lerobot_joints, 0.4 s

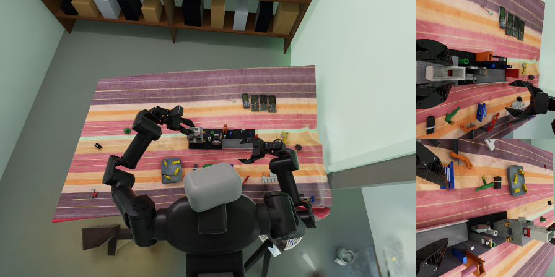R joints 12 -29 -3 -118 13 21 81, 337 -177 118, 13 71 -69, 98 -18 0, 92. L joints -42 39 -40 -97 7 35 -79, 461 80 206, -11 -69 -72, -99 8 7, 27. Camera 66 0 1286, 30 0 -96, -5 -100 -2
{"right_j1.pos": 11.8, "right_j2.pos": -29.4, "right_j3.pos": -3.4, "right_j4.pos": -118.0, "right_j5.pos": 12.9, "right_j6.pos": 21.0, "right_j7.pos": 81.2, "right_grip.pos": 100, "left_j1.pos": -42.2, "left_j2.pos": 39.0, "left_j3.pos": -39.9, "left_j4.pos": -97.1, "left_j5.pos": 6.6, "left_j6.pos": 35.1, "left_j7.pos": -79.3, "left_grip.pos": 29}

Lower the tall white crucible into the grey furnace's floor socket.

{"right_j1.pos": 11.8, "right_j2.pos": -29.4, "right_j3.pos": -3.4, "right_j4.pos": -118.0, "right_j5.pos": 12.9, "right_j6.pos": 21.0, "right_j7.pos": 81.2, "right_grip.pos": 100, "left_j1.pos": -37.7, "left_j2.pos": 42.0, "left_j3.pos": -38.3, "left_j4.pos": -102.8, "left_j5.pos": 6.1, "left_j6.pos": 33.1, "left_j7.pos": -74.5, "left_grip.pos": 0}
